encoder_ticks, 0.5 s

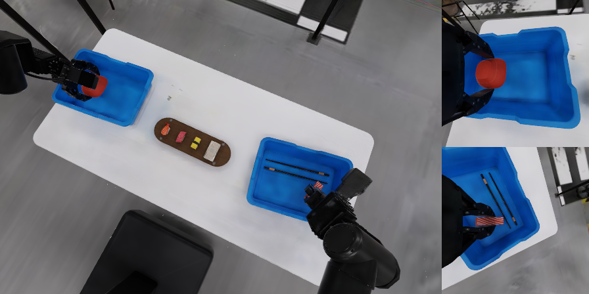R joints -44 -44 34 -55 -77 58 -25, 548 -469 69, 35 -11 -93, -30 -95 0, 23. L joints -83 42 -124 -56 26 14 -37, 571 420 65, 23 7 -97, -97 -8 -23, 85. Camera 393 -204 820, 21 11 -97, 42 -91 -1
1543,1552,2436,1426,1171,2708,1767,23,1099,2528,638,1405,2349,2205,1624,85

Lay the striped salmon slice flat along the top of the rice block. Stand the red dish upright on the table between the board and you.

1600,1559,2371,1266,1053,2751,1584,11,1044,2658,680,1245,2412,2133,1610,75
